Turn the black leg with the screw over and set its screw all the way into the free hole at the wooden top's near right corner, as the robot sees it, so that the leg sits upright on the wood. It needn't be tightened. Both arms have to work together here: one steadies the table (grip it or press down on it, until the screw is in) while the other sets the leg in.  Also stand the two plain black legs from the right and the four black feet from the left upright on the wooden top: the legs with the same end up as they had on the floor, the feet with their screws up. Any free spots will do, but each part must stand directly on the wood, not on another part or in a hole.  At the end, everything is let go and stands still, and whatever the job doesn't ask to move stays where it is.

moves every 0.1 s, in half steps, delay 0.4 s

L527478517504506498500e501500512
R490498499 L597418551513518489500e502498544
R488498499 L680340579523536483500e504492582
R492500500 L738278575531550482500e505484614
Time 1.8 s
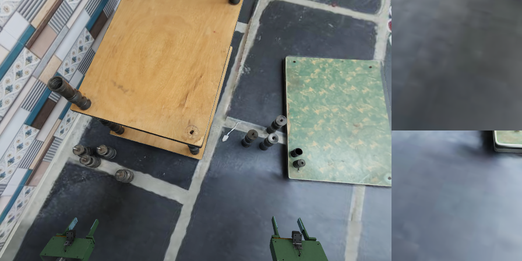C573 R575713228504566575600499495086e575681092 L377732224505569572600499494086e364683090 E500536

R494500500 L646358539520530489500e503488572
R494498500 L653350513520536489500e504482576
R496500500 L725286478529558488500e506468610
L643356479520536493500e505478570
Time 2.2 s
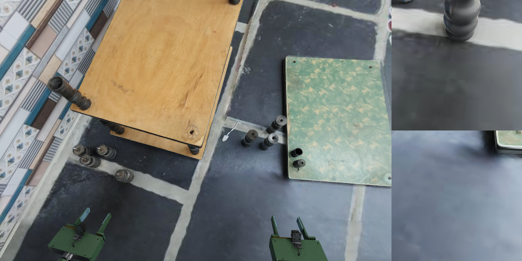C573 R575713229504566575600499496086e575681092 L405708235525559577596494473086e364682100 E500536

L614382461516532495500e505476562
L637368435520542497500e504468572
L597402447516530497500e505474552
L533464480506510500500e503490518
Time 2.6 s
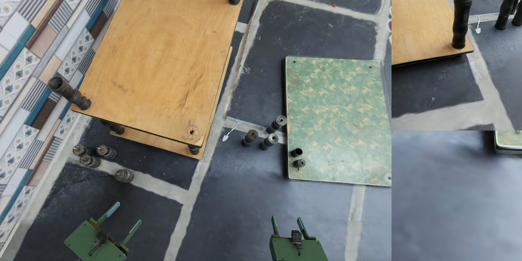C573 R575713229504566575600499496086e575681092 L444671237554542573582494443086e365677120 E500536

L504494496
hold
hold
hold
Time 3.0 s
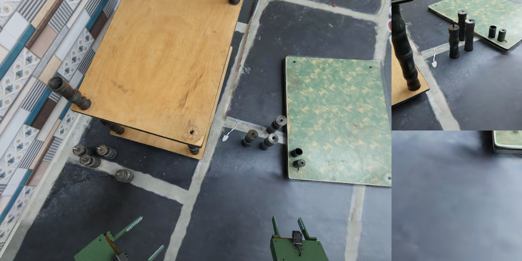C573 R576713228504566575600499495086e575681092 L466650227570534563567501426086e366672132 E500536

R498500498500498500500e502500500
R496502496498492500500e506500500
R496506494496486502500e514498499
R496506494496480502500e520496499
R498502492498474502500e524496499
R496494492502470504500e528494497
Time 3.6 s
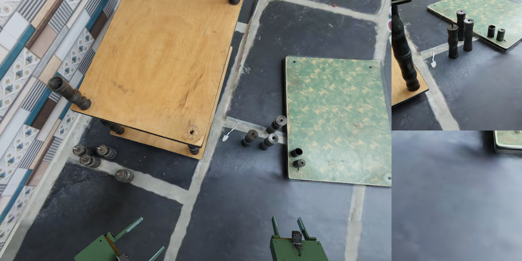C573 R575713228503566575600499497086e575681092 L466650227570534563567501426086e366672132 E500536

R496488494504470504500e530494496
R498480494506472504500e530494498
R500472494510472505500e528494497
R502470496512474505500e526494497
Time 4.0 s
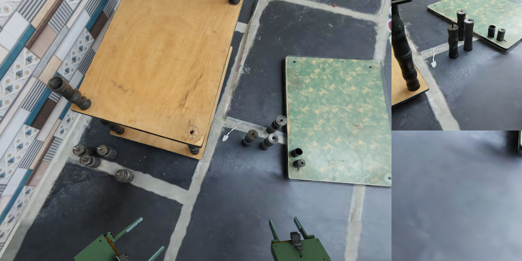C573 R572713227488567573599500515086e579680091 L466650227570534563567501426086e366672132 E500536

R504470498512480503500e524494497
R506476498510486501500e518496497
R504486498506492502500e510498499
R502494500e504498500
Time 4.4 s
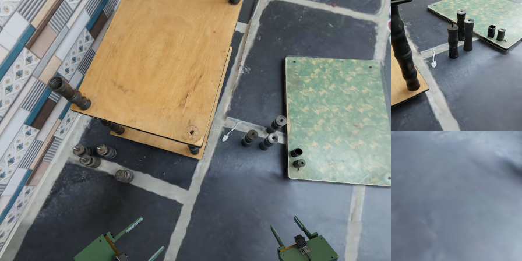C573 R571709226470562573593501537086e585679091 L466650227570534563567501426086e366672132 E500536

hold
hold
hold
hold
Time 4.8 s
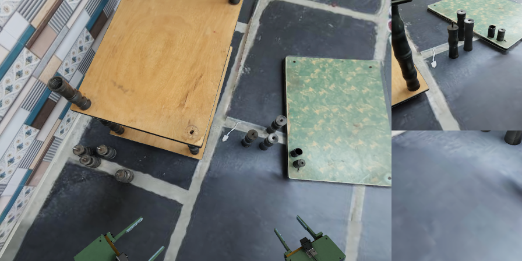C573 R572704225463557573589500545086e588678091 L466650227570534563567501426086e366672132 E500536

B505500500
B510500500
B515500500
B518500500
B519500500
B519501500
B519501500
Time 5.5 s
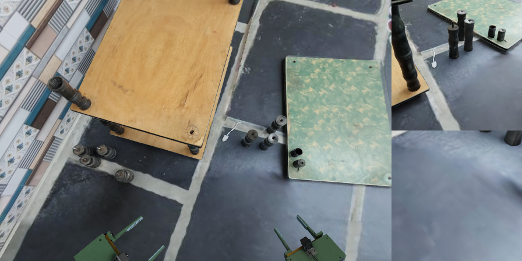C573 R572704226463557573589500545086e588678092 L466650228570534563567501426086e366672133 E500536

B519501500
B519501500
B519501500
B519501500
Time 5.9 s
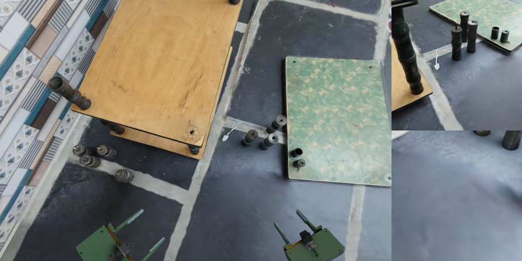C573 R573704231463557573589500545086e588678096 L466650232570534563567501426086e366672138 E500536

B518501500
B518501500
B518502500
B519502500
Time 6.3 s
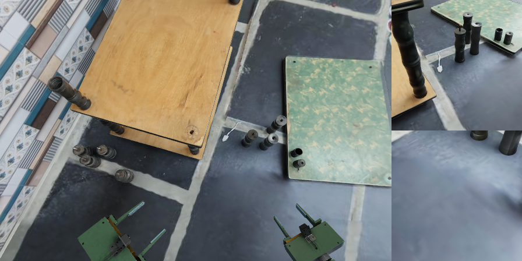C573 R573704236463557573589500545086e589678101 L466650237570534563567501426086e366672142 E500536

B519502500
B519502500
B519502500
B519502500
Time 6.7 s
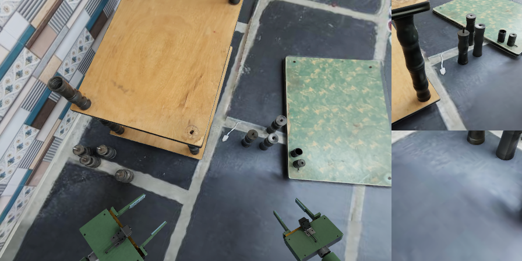C573 R573704241463557573589500545086e589678106 L466650242570534563567501426086e366672147 E500536

B519502500
B519502500
B519502500
B519502500
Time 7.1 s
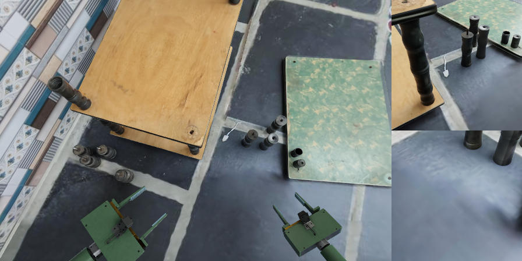C573 R573704245463557573589500545086e589678111 L466650247570534563567501426086e367672152 E500536

B519502500
B519502500
B519502500
B519502500
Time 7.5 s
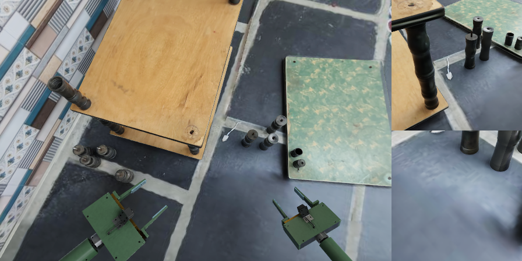C573 R573704250463557573589500545086e589678116 L467650252570534563567501426086e367672157 E500536

B519502500
B519502500
B519502500
B519502500
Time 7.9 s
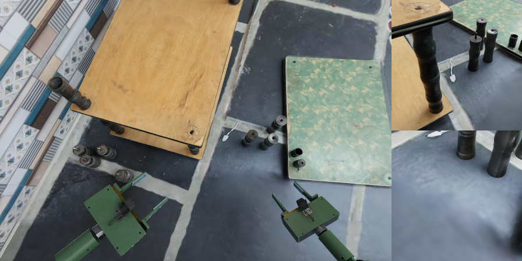C573 R573704255463557573589500545086e589678121 L467650256570534563567501426086e367672162 E500536

B518502500
B518502500
B518502500
B519502500
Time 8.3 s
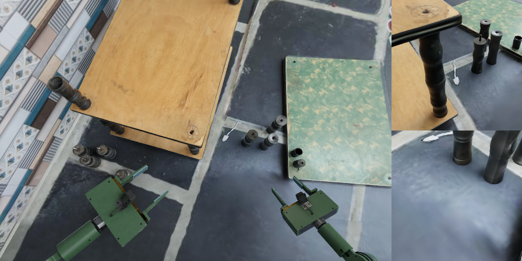C573 R574704260463557573589500545086e589678125 L467650261570534563567501426086e367672167 E500536

B519502500
B519502500
B519502500
B519502500
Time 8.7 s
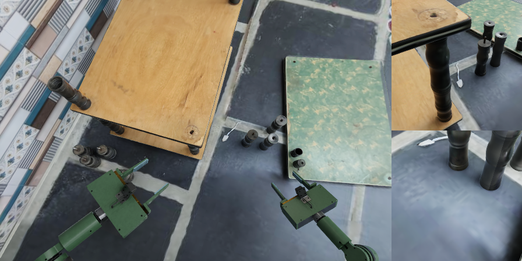C573 R574704265463557573589500545086e589678130 L467650266570534563567501426086e367672171 E500536

B519502500
B519502500
B519502501
B519502500
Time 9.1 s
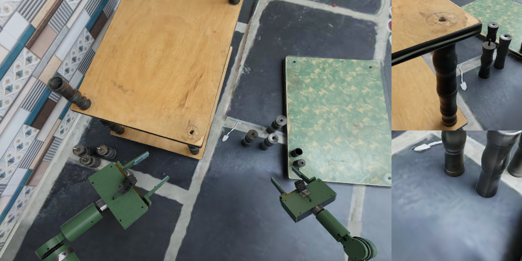C573 R574704270463557573589500545086e589678135 L467650271570534563567501426086e367672176 E500536

B519502500
B519502500
B519502500
B519502500
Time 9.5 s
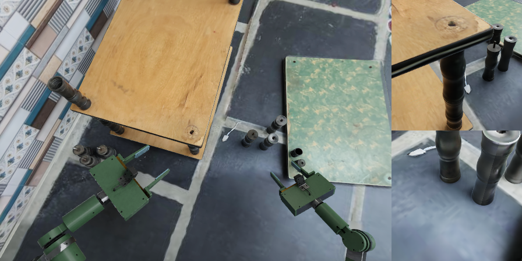C573 R574704275463557573589500545086e590678140 L467650276570534563567501426086e367672181 E500536

B519502500
B519502500
B519502500
B518502500
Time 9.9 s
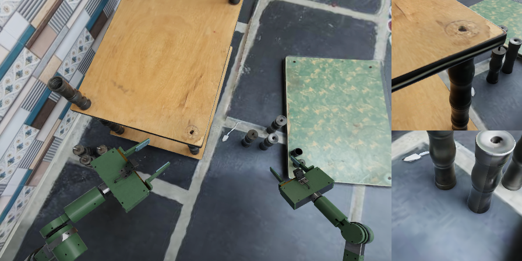C573 R574704279463557573589500545086e590678145 L467650281570534563567501426086e367672186 E500536

B518502500
B518502500
B519502500
B519502500
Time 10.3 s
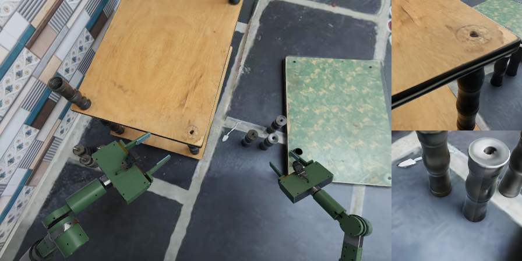C573 R574704284463557573589500545086e590678150 L467650285570534563567501426086e367672191 E500536

B514502500
B509501500
hold
hold
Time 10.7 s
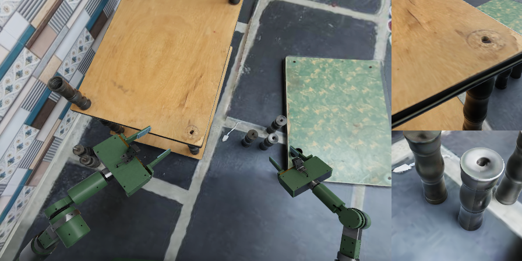C573 R574704289463557573589500545086e590678154 L467650290570534563567501426086e367672195 E500536

hold
hold
R501508510
R501516518
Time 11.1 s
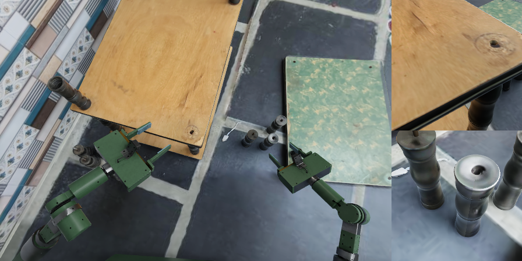C573 R574704292463557573589500545086e590678157 L467650293570534563567501426086e368672198 E500536

R501518520
R503516522
R501510514
R501510514
R501514520498502500500
R501516522
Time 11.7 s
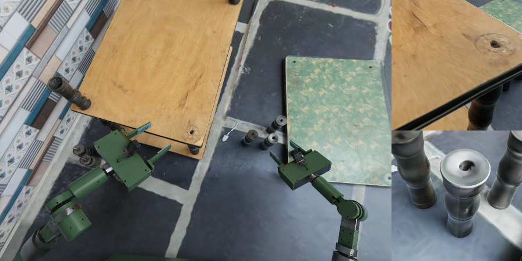C573 R576708295463557573589499545086e590677160 L467650293570534563567501426086e368672198 E500536

R501516522
R501510514
R497510510
R495516512
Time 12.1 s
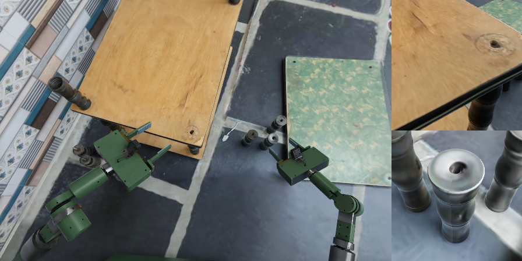C573 R577711298464558573590500544086e589677163 L467650293570534563567501426086e368672198 E500536

R495516510
R495512510
R495512510
R496510508
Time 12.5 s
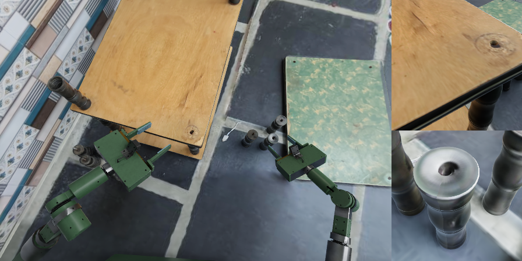C573 R577714302464558573590500544086e588676166 L467650293570534563567501426086e368672198 E500536

R496508504
R496508504
R496508506
R496508506
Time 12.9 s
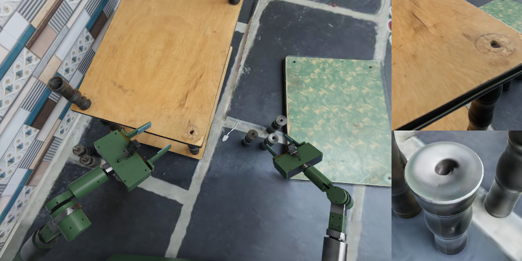C573 R576717304464558573590500544086e587676168 L467650293570534563567501426086e368672198 E500536

R496506506
R498506504
R498506504
R498506504
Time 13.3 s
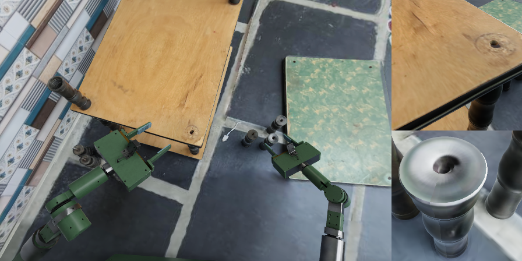C573 R575719305464558573590500544086e586676169 L467650293570534563567501426086e368672198 E500536

R496506504
R496506504
R498504504
R498504506
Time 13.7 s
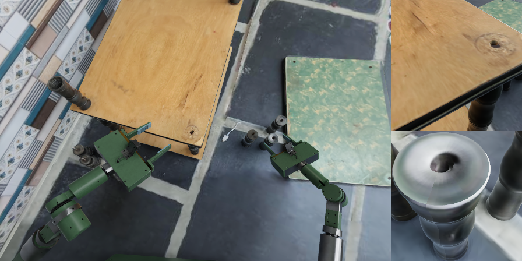C573 R575720306464558573590500544086e585676170 L467650293570534563567501426086e368672198 E500536

R498506506
R496506504
R496504504
hold
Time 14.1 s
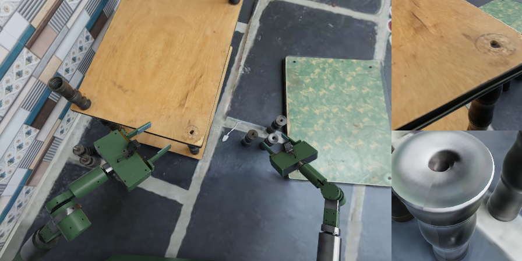C573 R574721307464558573590500544086e585676171 L467650293570534563567501426086e368672198 E500536

hold
hold
hold
R494500502
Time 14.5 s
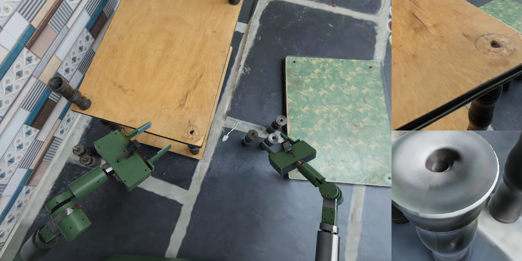C573 R574722307464558573590500544086e584676172 L467650293570534563567501426086e368672198 E500536

R490500505
R490500505
R494500504
R496500502500500500460
R498500500500500500460
R500500500500500500460
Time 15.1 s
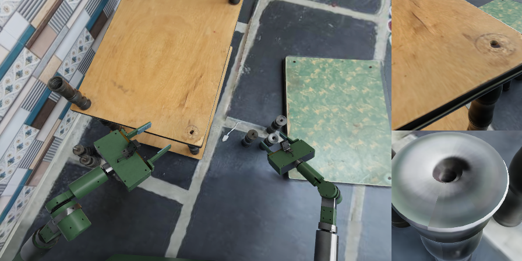C573 R572722308464558573590500544086e583676173 L467650293570534563567501426086e368672198 E500536

R500502500500500500460
R500502500500500500460
R500500500500500500460
R500500500500500500460
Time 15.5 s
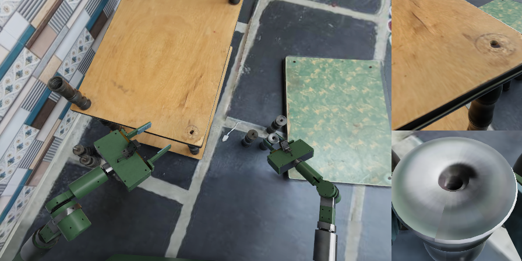C573 R572722308464558573590500544048e583676173 L467650293570534563567501426086e368672198 E500536

R502490496
R504478492
R505474490
R506480492
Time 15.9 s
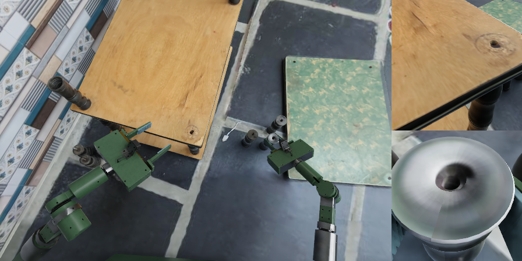C573 R572722309464558573590500544045e583676173 L467650293570534563567501426086e368672198 E500536

R504490498
hold
hold
hold
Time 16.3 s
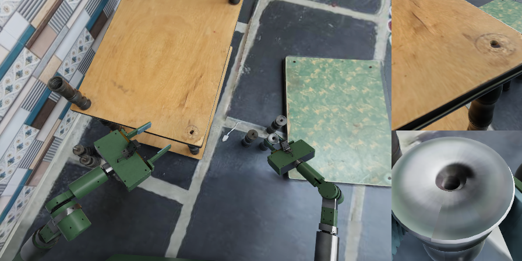C573 R571718307463558573590501545045e583676172 L467650293570534563567501426086e368672198 E500536

hold
R495480514e499496512
R479424551502498502490e499482550
R465350592506496504490e497462594
R462288614506496502490e497438628
R468246614506500498490e496412644
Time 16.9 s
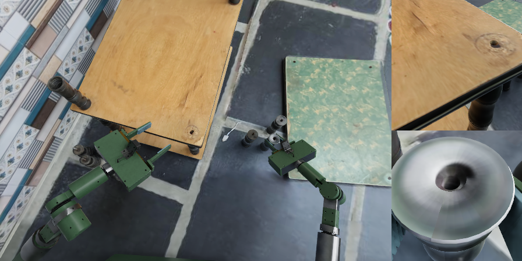C573 R571718307463558573590501545045e584675174 L468650293570534563567501426086e368672198 E500536

R479226599506508496490e496394644
R490228575504514496490e495382630
R501246552506516496490e496382610
R506296530506516498490e496402580
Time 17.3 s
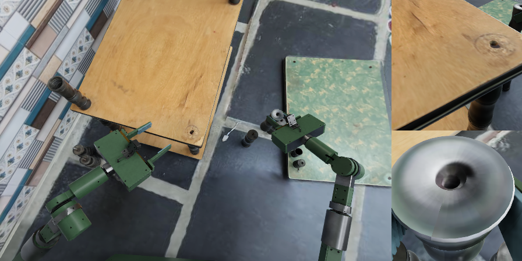C573 R566683326462556574589501545045e584665192 L468650293570534563567501426086e368672198 E500536

R505374512506510498490e496438544
R502450504e499476516
R500492502
hold
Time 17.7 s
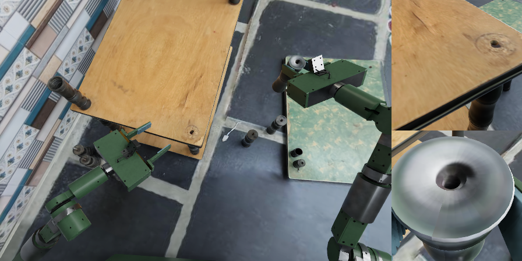C573 R564629340471554579593498536045e583643217 L467650293569534563567501426086e368672198 E500536

hold
hold
R466510510496502502490e478498507
R379534532492506504490e425494518
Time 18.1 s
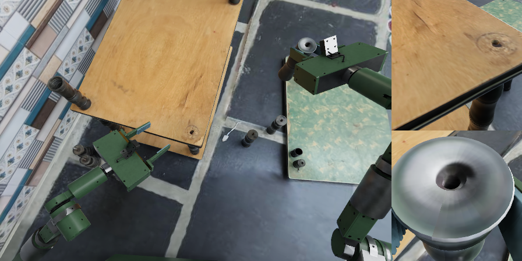C573 R564618341473553580594497533045e582637223 L467650293569534563567501426086e367672198 E500536

R284550545490508505490e369488525
R231548535492506502490e343480520
R246530512498502498490e354478508
R324512497502500496490e400482499
R428502496e458492498
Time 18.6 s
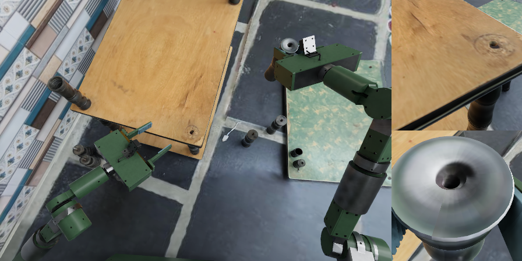C573 R548623346476556579596500529045e572636224 L468650293570534563567501426086e368672198 E500536

R488496499
hold
hold
hold
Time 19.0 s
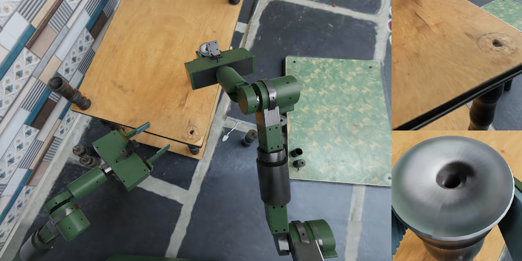C573 R501629348477557579596500528045e546633227 L467650293569534563567501426086e367672198 E500536

R500504500
R500508500
R500508500
R500508500
R500508500e484506493
R500508500e480506491
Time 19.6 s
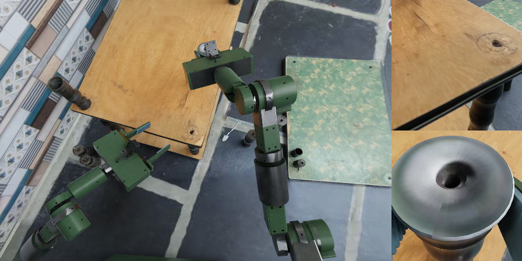C573 R501629348477557579596500528045e545633226 L467650293569534563567501426086e367672198 E500536

R496508500
R498508500
R500508500
R500508500
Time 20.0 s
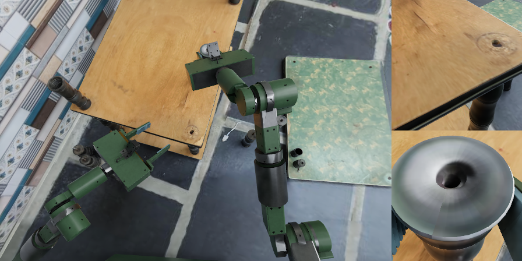C573 R503631349478557579596500527045e545634226 L467650293569534563567501426086e367672198 E500536

R500504500500500500540
R500502500500500500540
R500500500500500500533
R500500500500500500513
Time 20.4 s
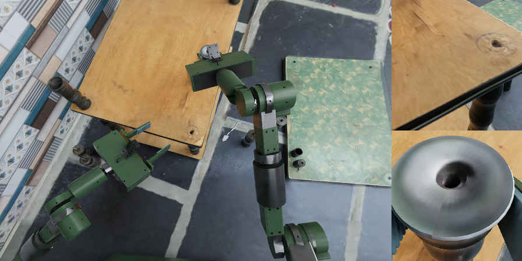C573 R503632349478557579596500527045e544635225 L467650293569534563567501426086e367672198 E500536

hold
hold
hold
hold
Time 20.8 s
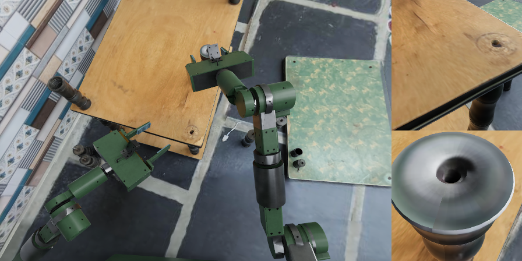C573 R503633349478557579596500527085e544635224 L467650293569534563567501426086e367672198 E500536

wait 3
R505492484500494500500e512508497
R515476447500482502500e540526490
R522470419500472502500e557538485
R517476427500476500500e547530486
R508494468500490500500e520512493
R504498496
hold
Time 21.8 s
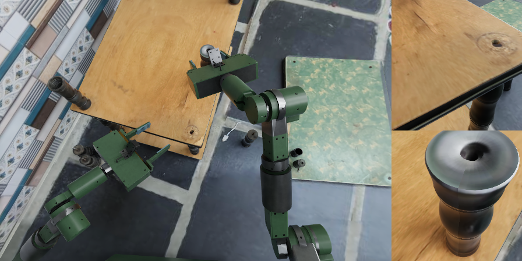C573 R503629341469557576593501537085e547638223 L467650293569534563567501426086e367672198 E500536

hold
hold
R514520503500504502500e508512494
R559572513498512504500e527540471
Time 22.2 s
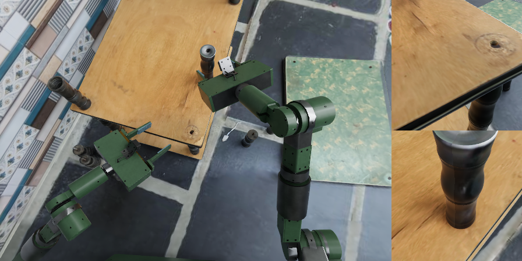C573 R507627335465557574590500543085e554642221 L467650293570534563567501426086e368672198 E500536

R617638516496522506500e553574443
R666692504496532506500e574598410
R699726479496536504500e587606384
R718736448496538500500e594598363
R714720420498534494500e589580356
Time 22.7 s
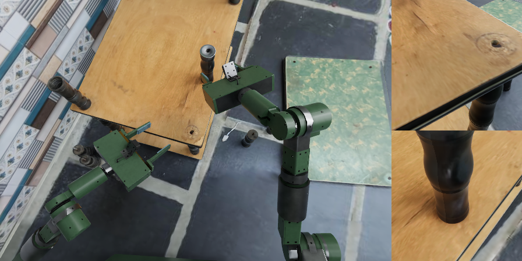C573 R513637336467556576592503538085e557648216 L467650293569534563567501426086e367672198 E500536

R692684405498528492500e578560362
R652636411498522492500e561536389
R591578440500512494500e537518430
R535530474e515506471
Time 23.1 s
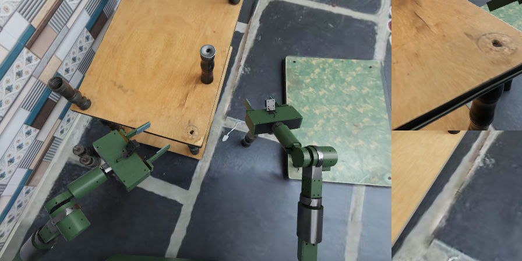C573 R556683330487557581599505512085e574667193 L467650293569534563567501426086e367672198 E500536

R506506496
hold
hold
hold
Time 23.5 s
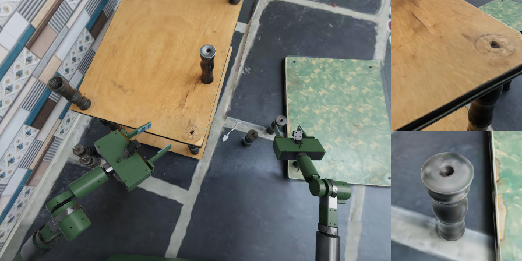C573 R585707315502557582600500498085e586675173 L468650293570534563567501426086e368672198 E500536

hold
R498508508e496498508
R496532530e489492529
R493556552e483486549
R493568556e479482557
R495560548e479482551
R496538530e486486535
